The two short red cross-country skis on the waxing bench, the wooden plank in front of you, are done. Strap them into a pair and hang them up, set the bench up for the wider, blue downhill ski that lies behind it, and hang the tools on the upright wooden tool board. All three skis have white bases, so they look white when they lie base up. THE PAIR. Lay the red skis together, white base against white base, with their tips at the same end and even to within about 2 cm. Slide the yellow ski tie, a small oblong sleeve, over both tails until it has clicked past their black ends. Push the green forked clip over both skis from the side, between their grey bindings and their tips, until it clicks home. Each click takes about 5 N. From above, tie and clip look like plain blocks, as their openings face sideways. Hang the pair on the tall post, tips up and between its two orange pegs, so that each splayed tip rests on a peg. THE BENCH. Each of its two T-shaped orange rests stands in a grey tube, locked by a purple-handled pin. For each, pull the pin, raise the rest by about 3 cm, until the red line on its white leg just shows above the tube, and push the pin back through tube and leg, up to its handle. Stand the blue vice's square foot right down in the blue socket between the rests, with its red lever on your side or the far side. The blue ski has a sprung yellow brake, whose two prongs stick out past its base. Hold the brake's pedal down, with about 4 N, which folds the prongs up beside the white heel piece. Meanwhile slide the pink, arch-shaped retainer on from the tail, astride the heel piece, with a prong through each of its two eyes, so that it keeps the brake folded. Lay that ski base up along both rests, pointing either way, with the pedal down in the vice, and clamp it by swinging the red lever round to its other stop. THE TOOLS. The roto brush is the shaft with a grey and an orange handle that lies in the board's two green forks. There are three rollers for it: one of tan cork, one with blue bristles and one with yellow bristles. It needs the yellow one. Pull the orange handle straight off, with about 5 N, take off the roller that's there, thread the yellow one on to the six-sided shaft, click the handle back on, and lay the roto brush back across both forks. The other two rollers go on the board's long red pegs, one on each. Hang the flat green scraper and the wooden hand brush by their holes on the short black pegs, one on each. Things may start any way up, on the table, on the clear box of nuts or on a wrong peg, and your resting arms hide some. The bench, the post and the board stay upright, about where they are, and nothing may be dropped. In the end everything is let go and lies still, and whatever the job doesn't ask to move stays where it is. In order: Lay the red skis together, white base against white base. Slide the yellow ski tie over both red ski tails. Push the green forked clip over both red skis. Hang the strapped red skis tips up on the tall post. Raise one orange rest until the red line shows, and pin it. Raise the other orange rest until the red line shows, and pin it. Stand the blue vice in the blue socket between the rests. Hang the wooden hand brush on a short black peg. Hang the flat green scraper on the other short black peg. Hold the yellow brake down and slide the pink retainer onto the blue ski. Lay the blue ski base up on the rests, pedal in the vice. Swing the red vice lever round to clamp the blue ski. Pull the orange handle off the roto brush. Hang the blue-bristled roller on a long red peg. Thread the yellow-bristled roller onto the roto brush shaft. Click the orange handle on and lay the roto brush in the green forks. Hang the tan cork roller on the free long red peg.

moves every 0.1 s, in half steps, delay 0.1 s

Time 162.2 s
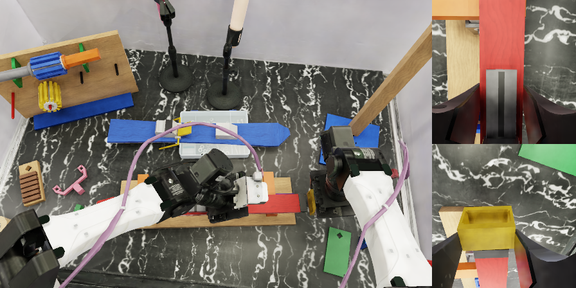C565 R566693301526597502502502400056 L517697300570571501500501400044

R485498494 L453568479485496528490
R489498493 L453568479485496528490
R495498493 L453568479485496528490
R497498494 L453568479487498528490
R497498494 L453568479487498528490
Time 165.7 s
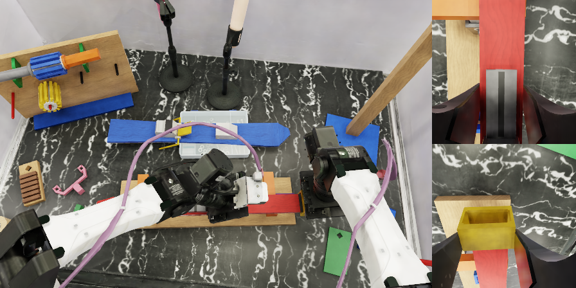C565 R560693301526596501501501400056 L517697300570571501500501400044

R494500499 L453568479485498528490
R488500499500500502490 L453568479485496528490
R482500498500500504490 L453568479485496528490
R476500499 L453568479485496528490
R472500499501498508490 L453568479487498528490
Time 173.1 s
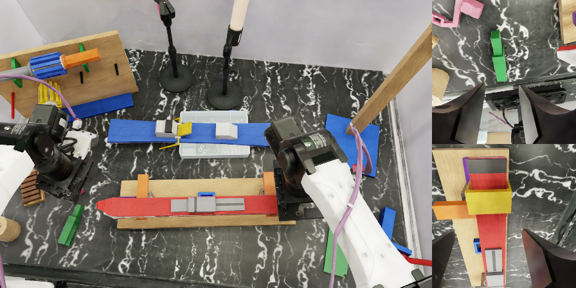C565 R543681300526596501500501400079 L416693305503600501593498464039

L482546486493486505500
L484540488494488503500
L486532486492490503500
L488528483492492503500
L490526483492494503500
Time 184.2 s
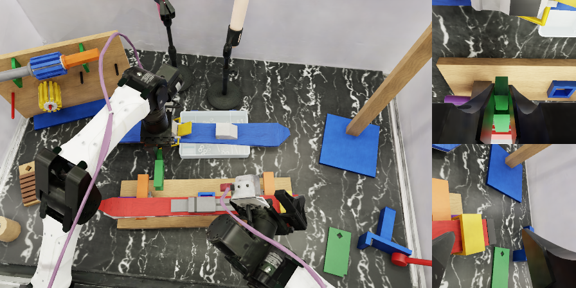C565 R540678299539530587572431491079 L468700335500600497600500500014

R423450481524474461500 L500490502
R417462476522476461500
R416472472518478462500
R435470477515486474500
R437476475516488478500
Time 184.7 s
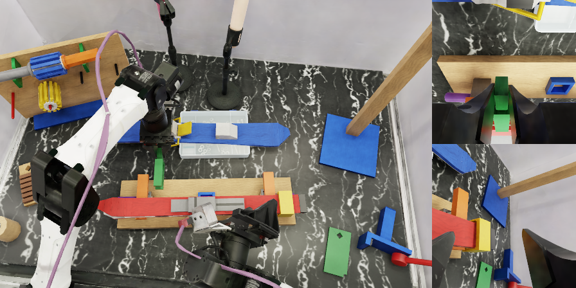C565 R525676295524515596551414500079 L468698335501600499600499500014

R436484471514488480500
R436490469512488480500
R430500466510484481500
R432504466508484483500 L500504500
R436508467508486483500 L500506500
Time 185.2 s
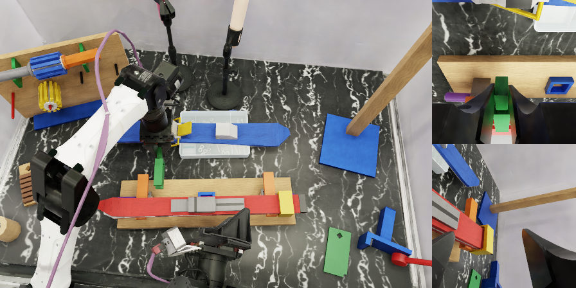C565 R512678290514508599534406503079 L468697335501600499600499500014

R432516468506484483500 L498506500
R434524469506484483500 L500506500
R440522473504484485500 L500506500
R443530478504482483489 L500506500
R446530486504482485489 L500506500
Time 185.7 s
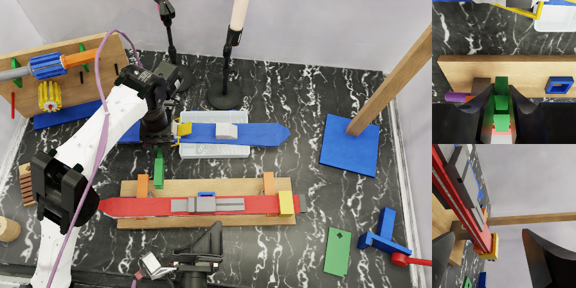C565 R500686285503506600513401506078 L468697335501600499600499500014

R448532490505482487492 L500506500
R459518491504484496500 L500506500
R464504502502486502500 L498506500
R467496510503486508500 L498506500
R470502516503488506500 L498506500
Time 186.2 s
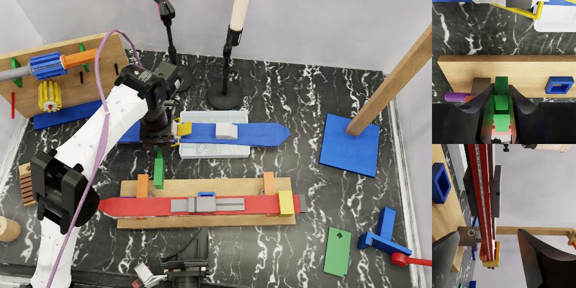C565 R495694284496506600499400506068 L468697335501600499600499500014

R472506517502488504500 L500504500
R476496515503492506500
R478486517501494510500
R480482518502496514500
R480482522502496514500
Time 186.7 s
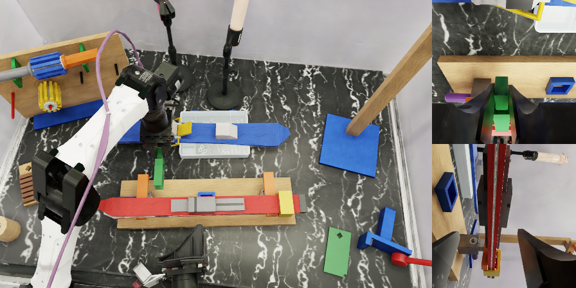C565 R493698286492507599494400506068 L468698335501600499600499499014

R480482522502496514500
R478482521504496514500
R478482515504496514500
R477480509504496516500
R481480506504496516500
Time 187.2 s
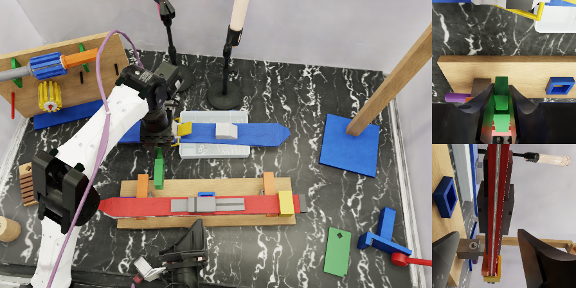C565 R493698289492507599493400506068 L468698335501600499600499499014

R480478504504498516500
R480480504504498516500
R482480504502498514500
R486484504501498512500
R492490503501498508500
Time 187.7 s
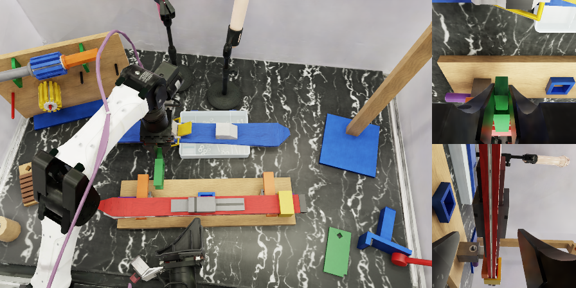C565 R491697289491506599496400506068 L468698335501600499600499499014

R496492502501500506500
R498492502501500506500
R498494500
R500496500
hold
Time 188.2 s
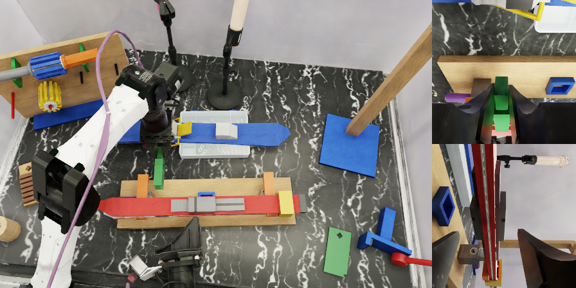C565 R490696290490505599499400505068 L468698335501600499600499499014

hold
hold
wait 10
R501500510
R502500520500502500500
R502502538500504502500
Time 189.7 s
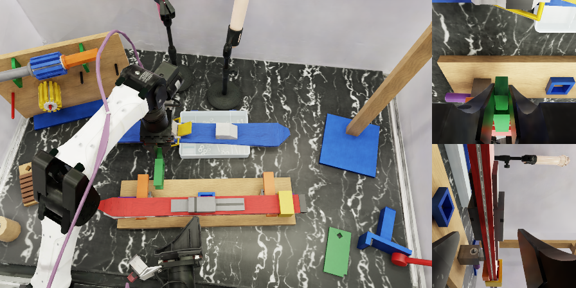C565 R490696290490505599500400505068 L468698335501600499600499499014

R499502546
R494502539
R492508533
R491512525
R489514525
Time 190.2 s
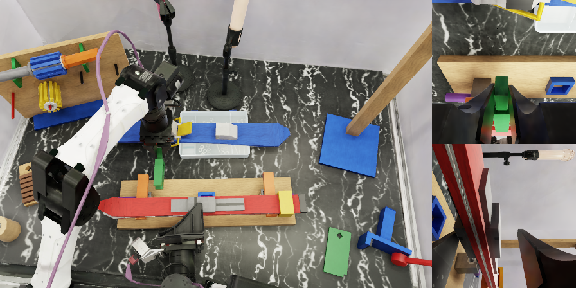C565 R491694298494505600504400505068 L468698335501600499600499499014

R491516523499498494500
R493518523499498492500
R492520519499498492500
R492520519499498490500
R492522519499498490500
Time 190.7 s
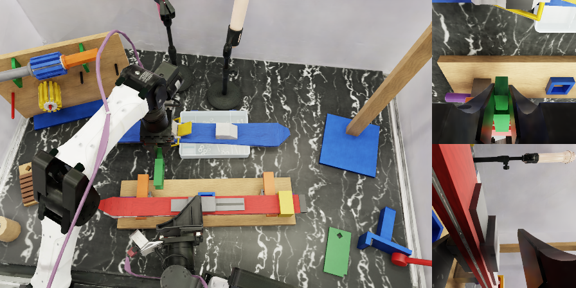C565 R491693302493504600506400505068 L468698335501600499600499499014

R494522515499498490500
R495522509499498490500
R494522503499498488500
R496522500499498488500
R496522500499498490500
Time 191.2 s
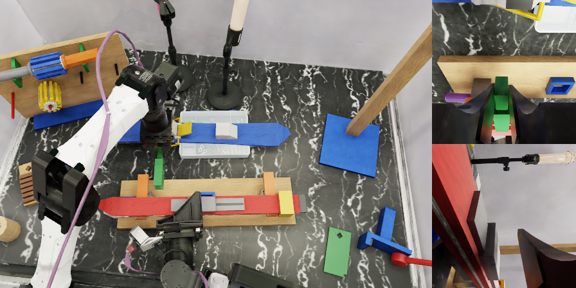C565 R490693304493504600506400504068 L468698335501600499600499499014

R496522500499498490500
R496518500499500492500
R498510500
hold
hold
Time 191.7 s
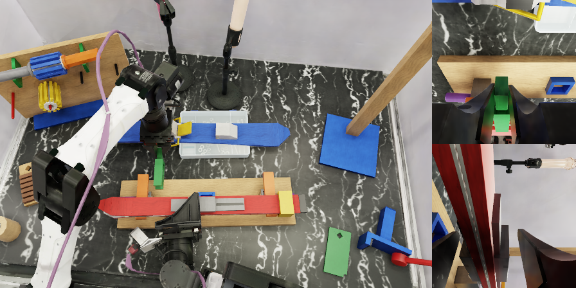C565 R490696304492505600501400505068 L468698335501600499600499499014

hold
hold
R502500500500500500460
R502500500500500500460
R502500500500500498460
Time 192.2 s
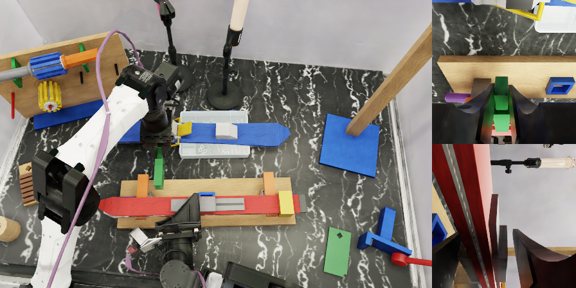C565 R490696304492505600501400505049 L468698335501600499600499499014

R502500500500500500460
R502500500500500502460
R500500498500500502460
R502508498498500498490
R504516498495500495490
R506522499495500493490
R506522499495500493490
R508528497493500489490
R508532497492500487490
R509538495492498485490
R509544495490498483490
R509542495490498483490
R509542495490498483490
R510542497490500483490
R512542497490500483490
R510542497490500483490
R509542495490498483490
R509542495490498483490
R509542495490498483490
R510542497490500483490 L501500488500500502490
R509542495490500483490 L502500480
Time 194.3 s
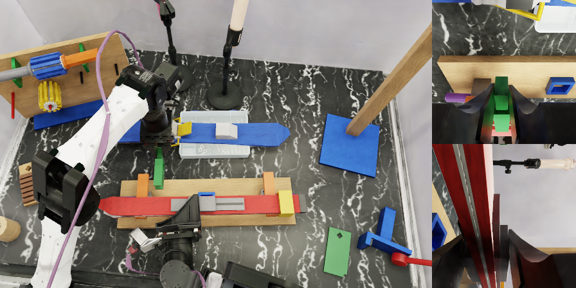C565 R490696304492505600501400505042 L468698335501600499600499499014

R509542495490498483490 L502500480
R509542495490498483490 L508486483506498499490
R512542497490500483490 L513472488512498497490
R512542497490500483490 L513466486514498496490
R510542497490500483490 L511464487512498497490
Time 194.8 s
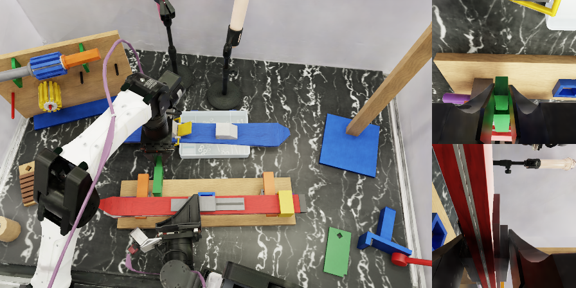C565 R490696304492505600500400505042 L467703330498600494600502499014

R509542495490498483490 L509468487512498497490
R509542495490498483490 L509472489512498497490
R509542495490498483490 L507476491510498497490
R510542497490500483490 L508472497510498497490
R510542497490500483490 L508474497508498497490
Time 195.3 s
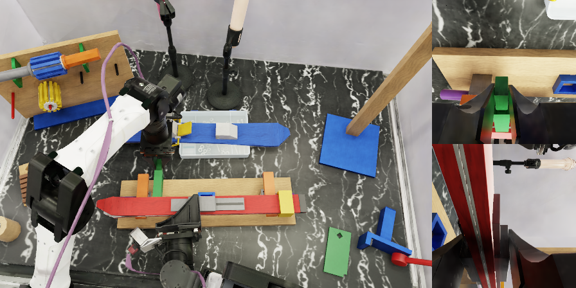C565 R490696304492505600500400505042 L467702328498600496600502499014

R510542497490498483490 L508474497508498497490
R509542495490498483490 L508474497508498497490
R509542495490498483490 L508474497508500497490
R509542495490498483490 L508476497506500497490
R510542497490500483490 L504482498
R509542495490500483490 L502490496
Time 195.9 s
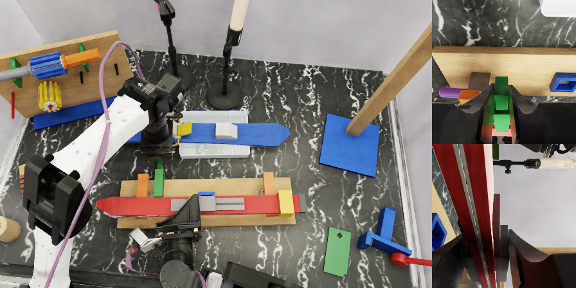C565 R490696304492505600500400505042 L468699328499600499600501500014

R509542495490498483490
R509542495490498483490
R512542497490500483490
R512542497490500483490
R512542497490500483490
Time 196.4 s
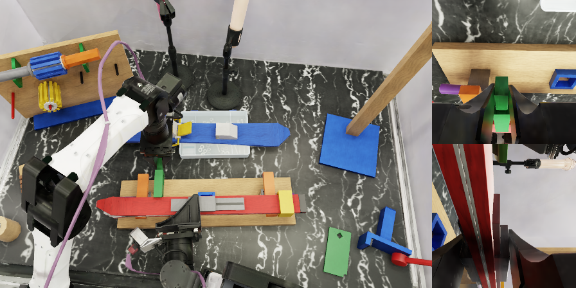C565 R490696304492505600500400505042 L468698328499600499600501500014

R509542495490498483490 L500502504
R509542495490498483490 L500502504
R509542495490498483490 L501502506
R510542497490500483490 L500502504
R510542497490500483490 L500502504
R509542495490498483490 L500502504
R509542495490498483490 L500502504
R509542495490498483490 L500502504
R510542497490500483490 L500502504
R512542497490500483490 L500502504
R509542495490498483490
R509542495490498483490 L500504500
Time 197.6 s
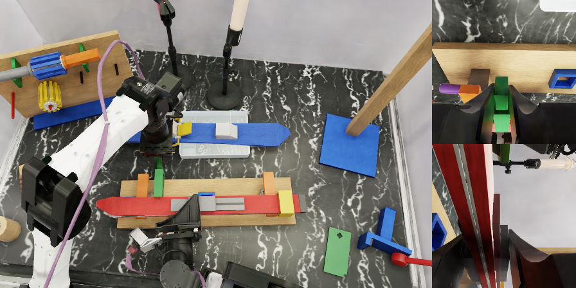C565 R490696304492505600500400505042 L468697328499600500600501500014

R509542495490498483490 L500506498
R512542497490500483490 L500506498
R510542497490498483490 L496508504
R509542495490498483490 L495508511
R509542495490498483490 L497508510
R509542495490498483490 L497508508
R510542497490500483490 L495506505
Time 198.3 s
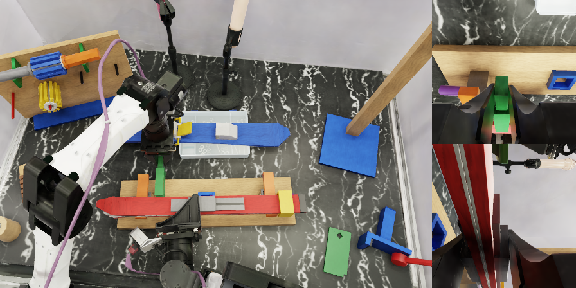C565 R490696304492505600500400505042 L469698329499600500600501500014

R509542495490498483490 L494504503
R509542495490498483490 L494504501
R509542495490498483490 L494506501
R512542497490500483490 L496506498
R512542497490500483490 L496504498
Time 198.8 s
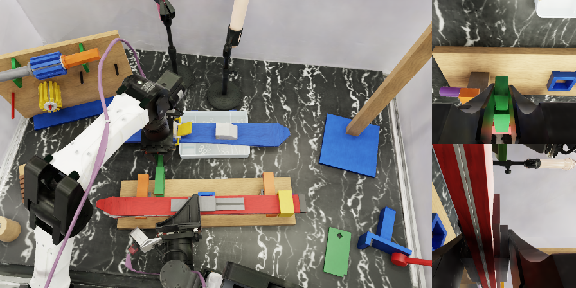C565 R490696304492505600500400505042 L469698330499600500600501500014

R509542495490498483490
R509542495490498483490
R509542495490498483490
R512542497490500483490
R510542497490498483490
R509544495490498483490 L501498494
R509542495490498483490 L501498488498500500490
R509544495490498483490 L500498484
R512542497490500483490 L499496478494500501490
R509542495490498483490 L499496472494500501490
R509542495490498483490 L499496472494500501490
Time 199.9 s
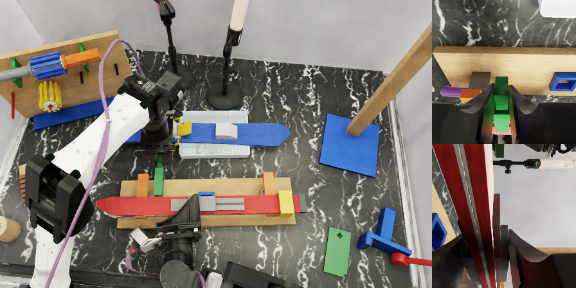C565 R490696304492505600500400505042 L468699329498600498600502499014

R509544495490498483490 L498496470494500501490
R512542497490500483490 L496494466494498501490
R512542497490500483490 L498494462492500501490
R509542495490498483490 L497490460494500501490
R509542495490498483490 L499488456492500501490
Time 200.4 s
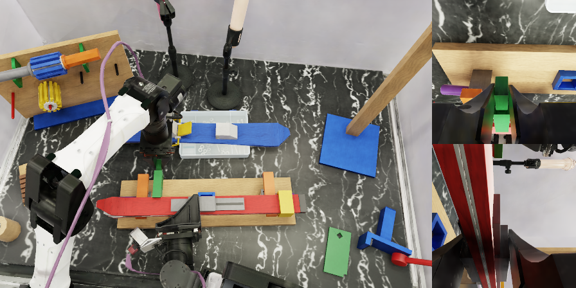C565 R490696304492505600500400505042 L467700327498600496600502499014

R509542495490498483490 L498488452490500501490
R510542497490498483490 L500488448490500501490
R509542495490498483490 L499488444490500501490
R509542495490498483490 L499490440490500501490
R509542495490498483490 L501490439490502501490
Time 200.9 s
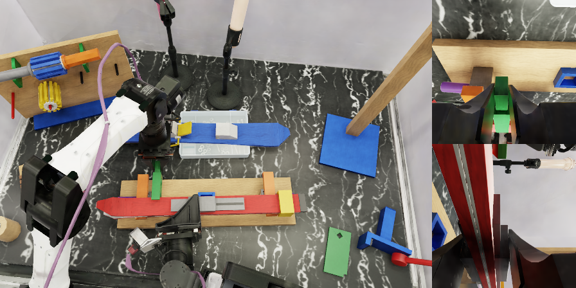C565 R490696304492505600500400505042 L467699325498600495600502500014

R510542497490498483490 L504490447492502501490
R510542497490498483490 L505488455
R510542497490498483490 L505486457
R510542497490498483490 L504488451
R509542495490498483490 L505488453
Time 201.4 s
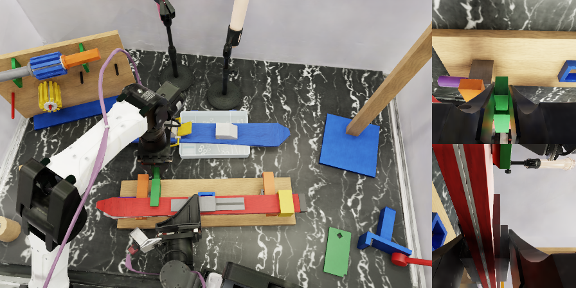C565 R490696304492505600500400505042 L466699321497600493600503499014

R509542495490498483490 L504488451
R510542497490498483490 L502490449
R510542497490498483490 L502490445494498501490
R509542495490500483490 L502490447494500501490
R512542497490500483490 L502490445492500501490
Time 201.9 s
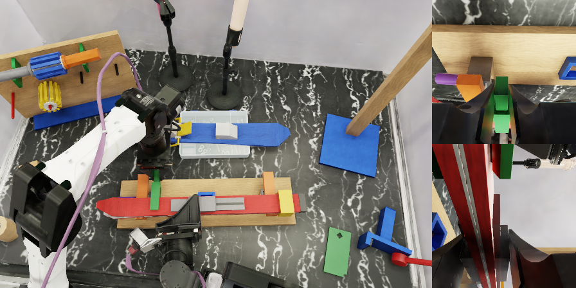C565 R490696304492505600500400505042 L467699319498600495600502499014

R512542497490500483490 L501490443492500501490
R510540497490498485490 L501490439492500503490
R509540495490498485490 L501492441490500503490
R509540495490498485490 L501492441490500503490
R512540497490500485490 L499492440490500503490
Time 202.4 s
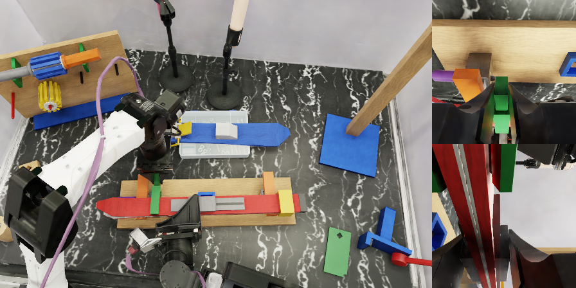C565 R490696304492505600500400505042 L467699317498600496600502499014

R512540497490500485490 L498492434488498501490
R509540495490500485490 L499492438488500501490
R509540495490500485490 L499492436486500504490
R510540497490498485490 L497492436482500504490
R510540497490498485490 L496492430480500504490
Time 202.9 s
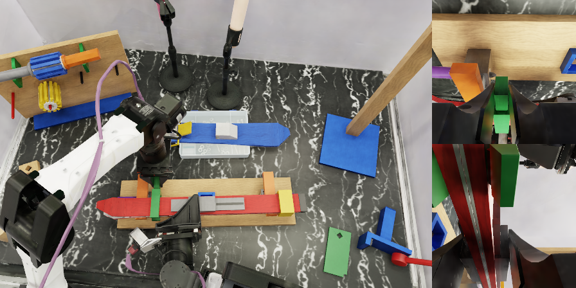C565 R490696304492505600500400505042 L467699315498600497600502499014

R510542497490498485490 L494492430480500504490
R509542495490500485490 L494492430480500504490
R512540497490500485490 L494492432480500504490
R512540497490500485490 L497492438482500504490
R510540497490498485490 L498492446486500504490
R509540495490498485490 L499494456488500503490
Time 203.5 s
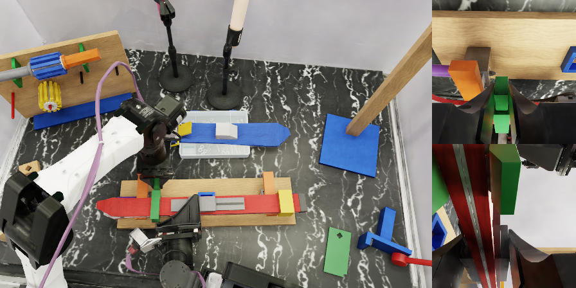C565 R490696304492505600500400505042 L467699314498600497600502500014

R509540495490498485490 L498494466492500501490
R512540497490500485490 L499494474494498501490
R512540497490500485490 L500494480496498500490
R511542495490500485490 L500494486500498500490
R509542495490500485490 L501494492502498500490
R510540497490498485490 L504496498504498498490
R510540497490498485490 L504496504508498497490
R510540497490498485490 L504496504506498497490
R509542495490500485490 L504496504506498497490
R511540495490500485490 L504496504506498497490
R512540497490500485490 L504496504506498497490
R510542497490498485490 L504496504506498497490
R509542495490498485490 L504496504506498497490
R509540495490498485490 L504496504506498497490
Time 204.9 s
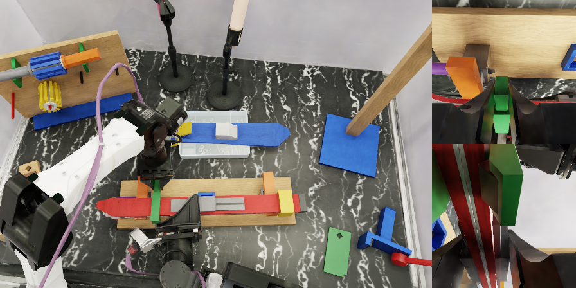C565 R490696304492505600500400505042 L467699313498600497600502500014

R509542495490500483490 L505496505506500497490
R512542497490500483490 L503496506
R510540497490500485490 L500498504
R510540497490498485490 L500498504
R509540495490498485490 L498498504
